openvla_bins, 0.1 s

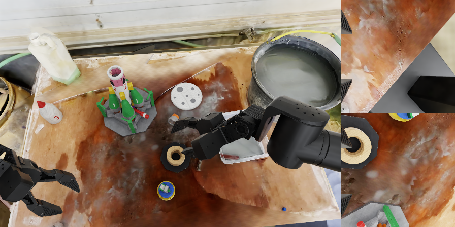R 30 85 693, -56 29 77, -46 -89 1, 63. L -286 237 620, 46 59 67, -60 76 -25, 62. Camera 761, 0 -44 -90

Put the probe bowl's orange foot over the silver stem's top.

127 124 130 134 133 123 146 118 137 128 126 127 134 147
